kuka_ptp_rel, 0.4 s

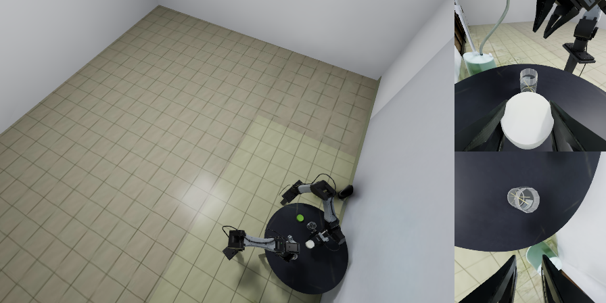R joints 43 79 65 -52 14 -57, 260 -125 556, 46 9 -89, 88 11 46, 31. L joints -15 107 62 -19 71 61, 314 58 522, -12 -95 -29, -99 12 2, 48. Camera 40 -434 2056, -36 30 -88, 65 76 0

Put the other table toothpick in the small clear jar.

R: PTP_REL {A1 -9.01, A2 -12.11, A3 -11.59, A4 6.38, A5 -12.49, A6 3.34}
R: GRIP(51.2)
L: PTP_REL {A1 -0.11, A2 -0.04, A3 -0.09, A4 0.25, A5 -0.03, A6 -0.20}
L: GRIP(37.1)
